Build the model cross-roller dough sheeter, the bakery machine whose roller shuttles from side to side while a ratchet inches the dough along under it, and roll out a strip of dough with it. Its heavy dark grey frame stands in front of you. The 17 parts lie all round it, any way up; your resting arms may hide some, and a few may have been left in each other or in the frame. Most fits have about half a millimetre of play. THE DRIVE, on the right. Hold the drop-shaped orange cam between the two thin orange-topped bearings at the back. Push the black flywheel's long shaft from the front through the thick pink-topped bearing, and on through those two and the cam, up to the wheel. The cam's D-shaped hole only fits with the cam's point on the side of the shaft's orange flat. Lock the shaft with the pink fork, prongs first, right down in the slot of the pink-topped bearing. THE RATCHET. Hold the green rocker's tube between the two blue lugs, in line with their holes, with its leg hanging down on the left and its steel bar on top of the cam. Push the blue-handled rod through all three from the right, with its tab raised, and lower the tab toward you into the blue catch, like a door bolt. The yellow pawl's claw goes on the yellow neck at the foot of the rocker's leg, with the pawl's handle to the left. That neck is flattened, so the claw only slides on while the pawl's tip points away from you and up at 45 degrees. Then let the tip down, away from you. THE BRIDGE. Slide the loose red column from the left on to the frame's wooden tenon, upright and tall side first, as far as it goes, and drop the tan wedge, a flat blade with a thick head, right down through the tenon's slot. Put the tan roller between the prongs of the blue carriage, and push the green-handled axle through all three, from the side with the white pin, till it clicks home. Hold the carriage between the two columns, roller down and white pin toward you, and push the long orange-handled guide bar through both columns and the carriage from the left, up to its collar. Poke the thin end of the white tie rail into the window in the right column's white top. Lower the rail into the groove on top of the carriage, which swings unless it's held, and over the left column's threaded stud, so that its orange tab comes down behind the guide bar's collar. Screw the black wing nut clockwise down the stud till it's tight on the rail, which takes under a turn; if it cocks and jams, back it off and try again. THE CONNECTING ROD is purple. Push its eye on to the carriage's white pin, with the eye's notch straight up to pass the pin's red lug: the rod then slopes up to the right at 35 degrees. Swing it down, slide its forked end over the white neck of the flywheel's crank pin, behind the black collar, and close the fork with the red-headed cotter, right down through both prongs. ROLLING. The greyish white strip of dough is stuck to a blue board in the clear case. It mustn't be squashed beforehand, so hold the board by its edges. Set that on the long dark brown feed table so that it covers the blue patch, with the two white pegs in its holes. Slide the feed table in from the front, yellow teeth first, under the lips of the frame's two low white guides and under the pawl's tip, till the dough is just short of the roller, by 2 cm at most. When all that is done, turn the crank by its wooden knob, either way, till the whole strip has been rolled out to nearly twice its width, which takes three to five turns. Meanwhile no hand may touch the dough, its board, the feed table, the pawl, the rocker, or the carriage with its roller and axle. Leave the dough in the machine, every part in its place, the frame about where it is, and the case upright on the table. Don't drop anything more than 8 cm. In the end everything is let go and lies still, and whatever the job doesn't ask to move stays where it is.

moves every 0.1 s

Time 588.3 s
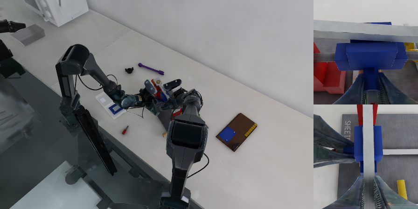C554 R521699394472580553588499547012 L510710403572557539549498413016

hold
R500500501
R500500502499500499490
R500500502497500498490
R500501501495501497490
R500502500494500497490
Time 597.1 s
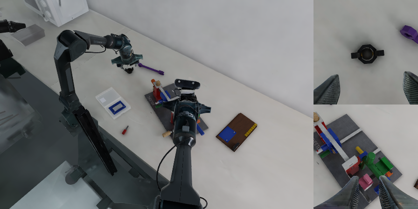C554 R533663364514575564598496483024 L464710466497594535598495520073

L500505506502494503500
L500505506502494503500
L500504504502496503500
L499503501501498503500
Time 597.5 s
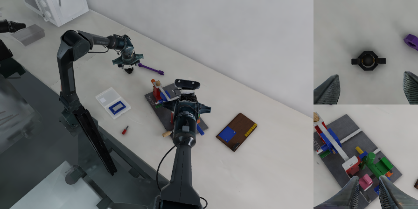C554 R533663365514575565598496483024 L464711468493593536596496527073

L500501500
hold
hold
hold
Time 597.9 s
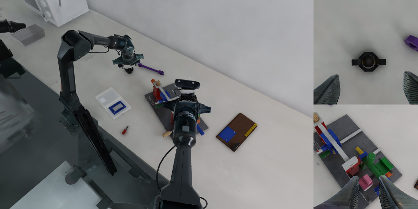C554 R533663365514575565598496483024 L464711468492593536596497527073

hold
hold
hold
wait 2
L499509504
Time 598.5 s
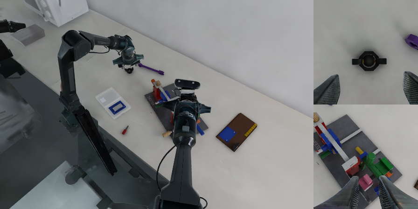C554 R533663365514575565598496483024 L464711468491593536596499527073

L498518508
L498516507
L498516509
L497516509
